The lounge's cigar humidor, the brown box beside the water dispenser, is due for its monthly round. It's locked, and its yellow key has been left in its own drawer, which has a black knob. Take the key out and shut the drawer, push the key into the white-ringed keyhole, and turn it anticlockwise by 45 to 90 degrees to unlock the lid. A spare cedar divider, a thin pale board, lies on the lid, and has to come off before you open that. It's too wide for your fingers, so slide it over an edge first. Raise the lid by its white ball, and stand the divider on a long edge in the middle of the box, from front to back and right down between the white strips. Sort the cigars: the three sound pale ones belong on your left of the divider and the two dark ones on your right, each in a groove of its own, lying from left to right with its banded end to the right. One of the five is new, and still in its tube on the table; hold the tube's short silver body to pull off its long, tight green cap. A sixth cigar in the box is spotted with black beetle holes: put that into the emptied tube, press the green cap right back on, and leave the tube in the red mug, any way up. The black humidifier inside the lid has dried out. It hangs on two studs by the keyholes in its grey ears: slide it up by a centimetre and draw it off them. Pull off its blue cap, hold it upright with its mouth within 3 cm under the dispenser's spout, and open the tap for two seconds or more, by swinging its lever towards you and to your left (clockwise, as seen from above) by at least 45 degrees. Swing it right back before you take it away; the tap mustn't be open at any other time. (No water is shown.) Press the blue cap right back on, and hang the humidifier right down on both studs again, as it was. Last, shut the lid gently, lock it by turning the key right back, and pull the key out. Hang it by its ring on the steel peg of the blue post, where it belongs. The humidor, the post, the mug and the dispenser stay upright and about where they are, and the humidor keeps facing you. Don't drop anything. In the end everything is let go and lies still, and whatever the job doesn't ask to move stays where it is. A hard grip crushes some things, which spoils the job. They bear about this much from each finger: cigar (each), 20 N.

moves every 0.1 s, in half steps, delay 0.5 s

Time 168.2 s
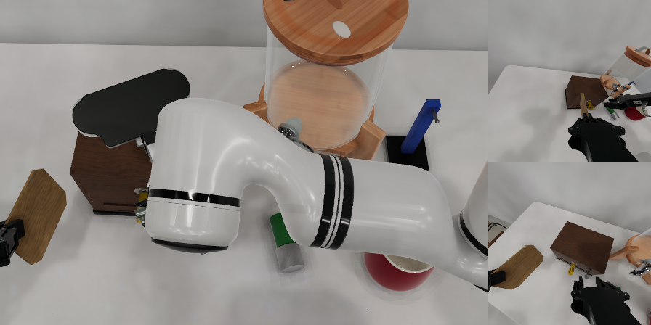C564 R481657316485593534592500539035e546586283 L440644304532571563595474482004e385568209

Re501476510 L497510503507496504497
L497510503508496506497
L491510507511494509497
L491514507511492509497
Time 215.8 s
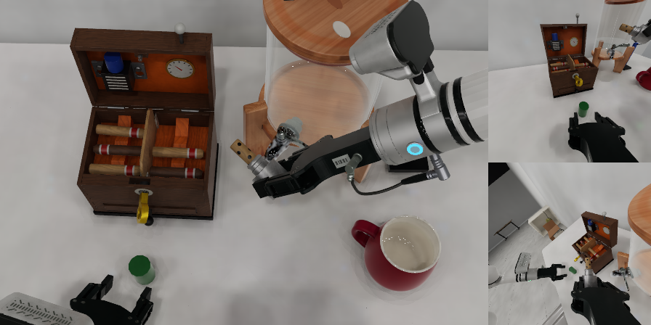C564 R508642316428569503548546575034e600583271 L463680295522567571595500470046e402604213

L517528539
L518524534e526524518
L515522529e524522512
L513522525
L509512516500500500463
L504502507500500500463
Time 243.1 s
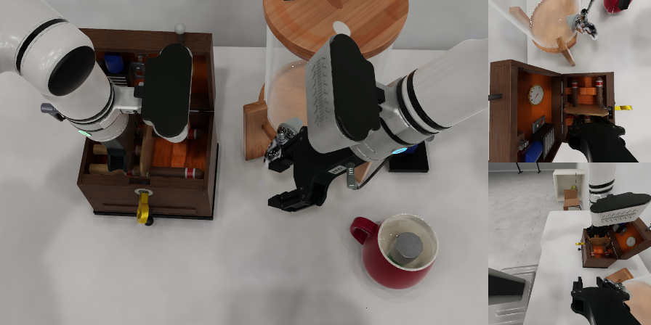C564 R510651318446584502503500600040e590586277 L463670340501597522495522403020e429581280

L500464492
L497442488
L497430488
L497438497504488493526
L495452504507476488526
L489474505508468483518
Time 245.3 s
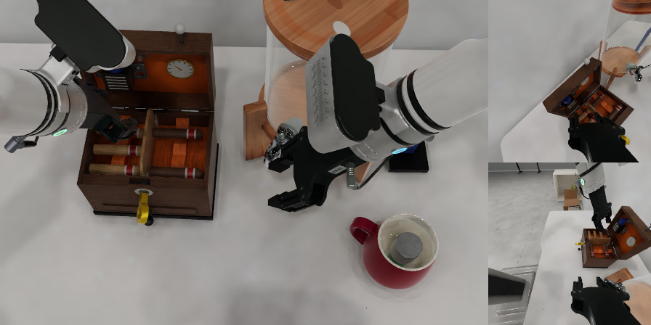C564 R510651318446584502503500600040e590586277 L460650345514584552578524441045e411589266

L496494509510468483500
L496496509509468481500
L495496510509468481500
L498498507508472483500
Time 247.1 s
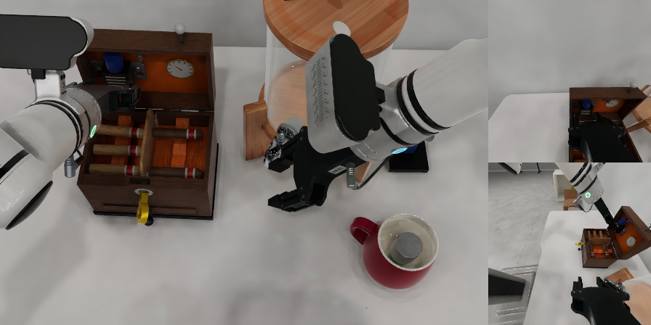C564 R510651318446584502503500600040e590586277 L458652355504571570600500495045e421605258

L502506508
L504500505502500499470
L503498503502500499470
L502500499500500500479
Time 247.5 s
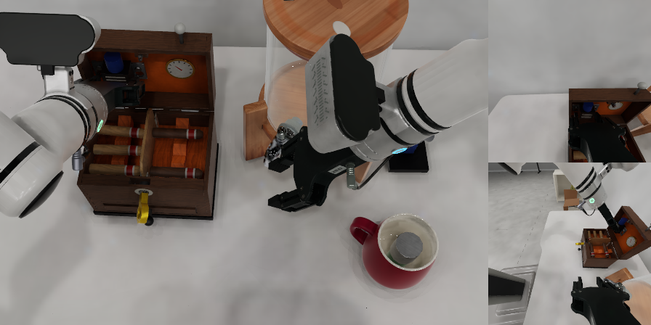C564 R510651318446584502503500600040e590586277 L459655357504571570600500495045e422605259

L500500500500500500480
L500500500500500500480
L500494500
L501488502
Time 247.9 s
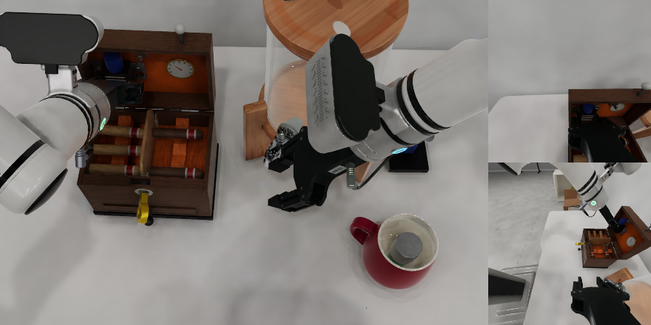C564 R510651318446584502503500600040e590586277 L459656358504571571600500495036e423605260

L501484502
L499482504
L499488502
L499492502
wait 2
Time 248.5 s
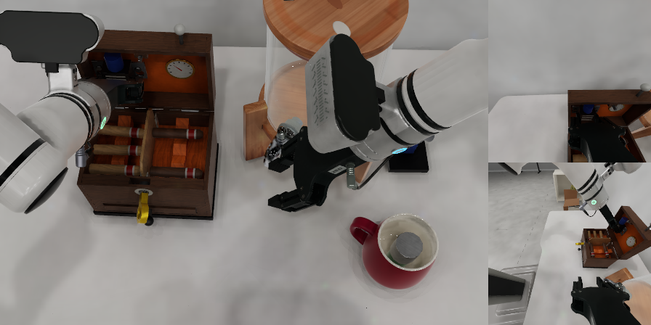C564 R510651318446584502503500600040e590586277 L459654358504571570600500495036e423605260

hold
hold
hold
hold
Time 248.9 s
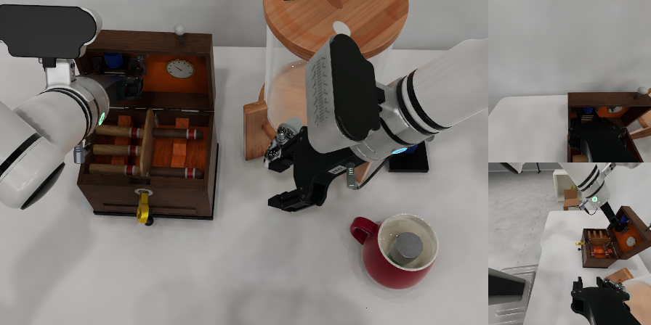C564 R510651318446584502503500600040e590586277 L459653359504571570600500495036e422605260

hold
L500502500
L499504498504500501490
L499504498
L499504496
L501504496
L501506496
L501506496
L501506496
L501504496
L499502496
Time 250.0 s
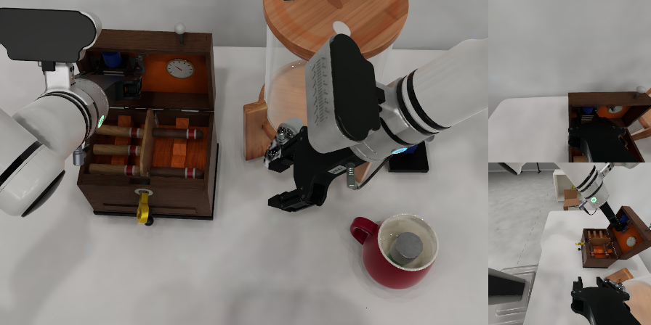C564 R510651318446584502503500600040e590586277 L459653359503569572600500495036e422605259

hold
L499500496
L500500494
L500500492
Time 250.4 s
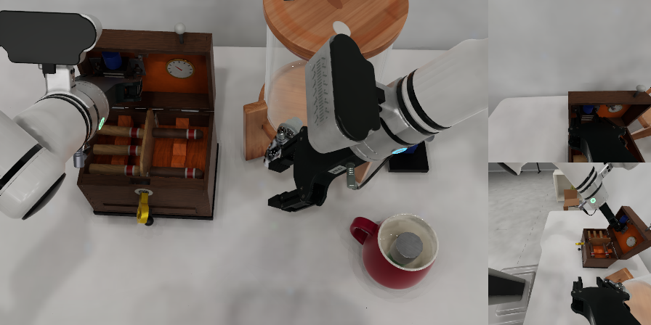C564 R510651318446584502503500600040e590586277 L459653358503569572600500495036e422606259

L498500494
hold
hold
hold
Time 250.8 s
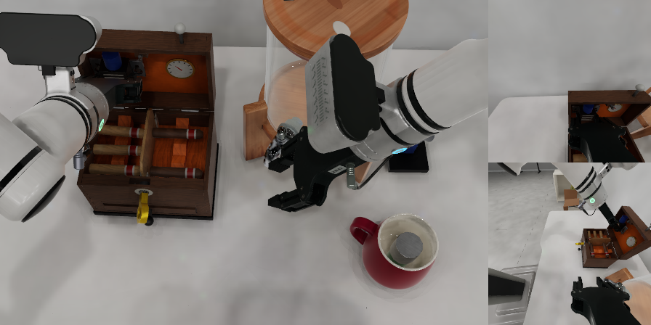C564 R510651318446584502503500600040e590586277 L459653357504569572600500495036e422606258

L499498496496500501490
L498496494
L500490492496500501490
L499490484
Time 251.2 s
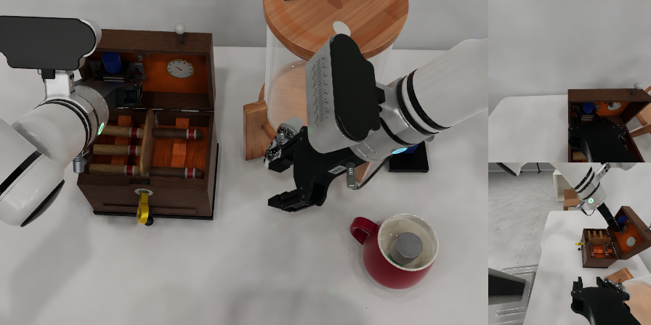C564 R510651318446584502503500600040e590586277 L459653357504570572600500495036e422606258

L505484465
L507482446500502500490
L525490443501506502490
L542496450501510504490
L555498453502514506490
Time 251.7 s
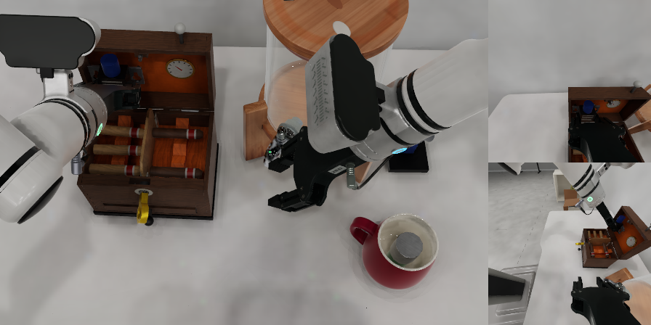C564 R510651318446584502503500600040e590586277 L459652354503572570600500495036e421606258

L533498472503508503490
L535504471502508499490
L545508462502512499490
L560510454502516499490
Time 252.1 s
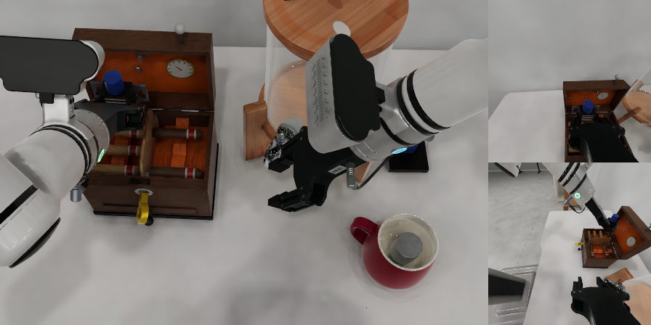C564 R510651318446584502503500600040e590586277 L464650344505571570600502491036e421608255

L534506474502510499490
L536512473502512499490
L546518464504516499490
L558524456503518495490
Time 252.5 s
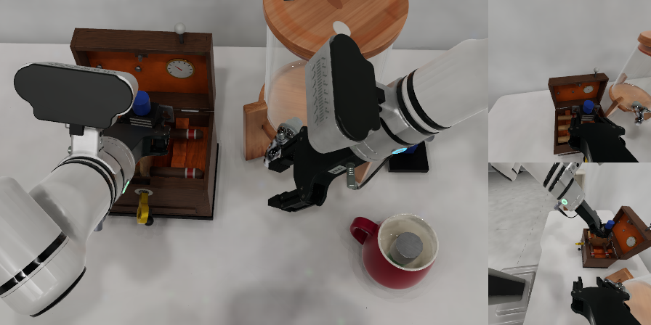C564 R510651318446584502503500600040e590586277 L473650336510570570598504483036e423610252

L532514474501510496490
L534516474501512498490e491500492
L546520466503516497490e491500490
L554526457503520497490
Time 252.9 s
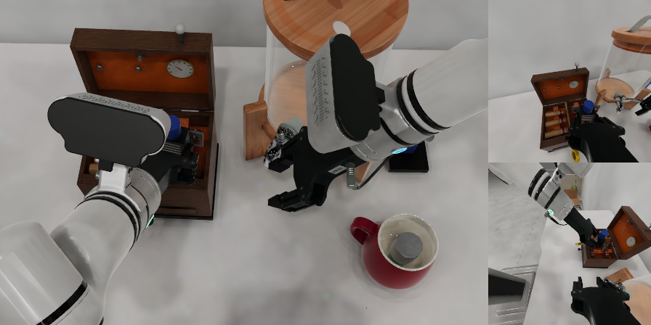C564 R510651318446584502503500600040e590586277 L482653329517569570596504473036e423612249

L531516477501512498490
L525530485499508498490
L527542486502510499490
L528546482501510498490
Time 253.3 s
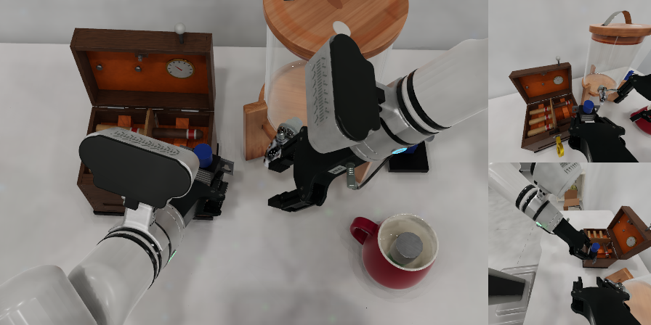C564 R510651318446584502503500600040e590586277 L492657322526568569593502463036e423614245

L522532490501508498490
L510528499
L506526505
L501524504
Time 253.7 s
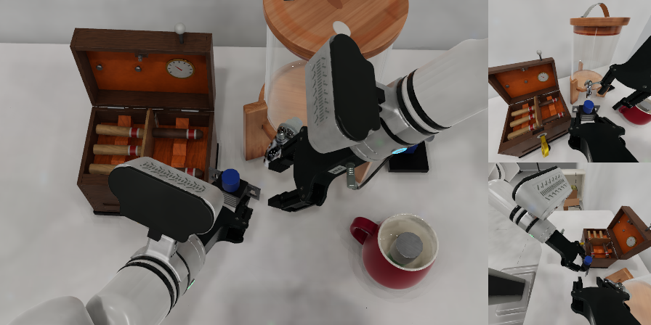C564 R510651318446584502503500600040e590586277 L498664318533567567589501455036e422615243

L503518503
L501514504
L501514504e499496511
L502514501e499496513
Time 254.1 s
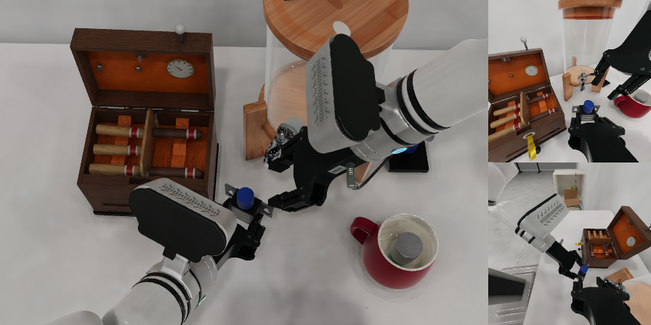C564 R510651318446584502503500600040e590586277 L501671317535566566588501452036e423616241

L502512506
L501508504
hold
hold
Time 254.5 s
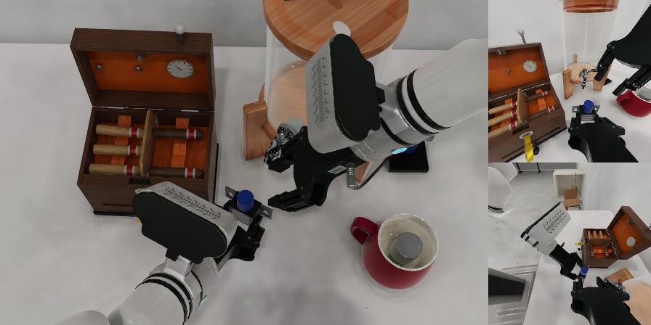C564 R510651318446584502503500600040e590586277 L501674317536566566588500453036e423616240

hold
hold
R484526502
R468550503500498500500
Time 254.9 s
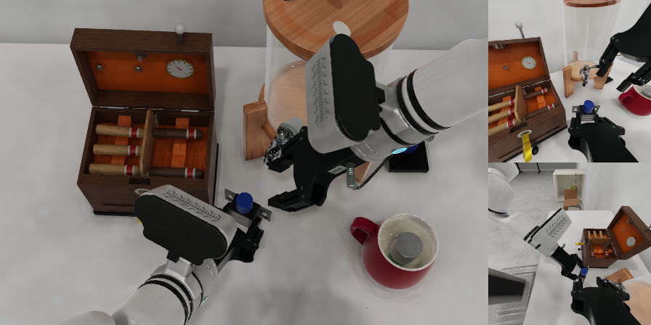C564 R510651318446584502503500600040e589587277 L501675318536566566588501452036e423615241

R472542498
R473538499
R468550505
R466550499
R472540498
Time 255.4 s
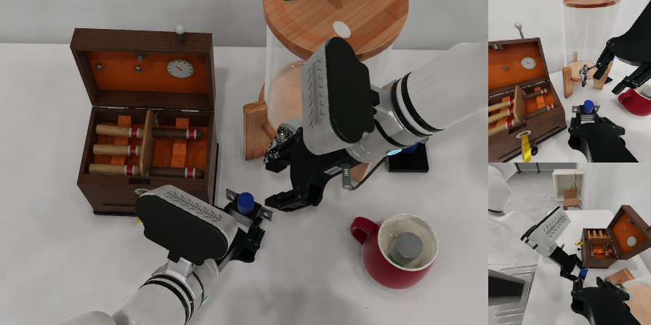C564 R508656319446584502503500600040e587588277 L501675318536566566588500452036e423615241

R484520501500500500467
R494508500498500501467
R498500501500500500479
R501500502500500500488
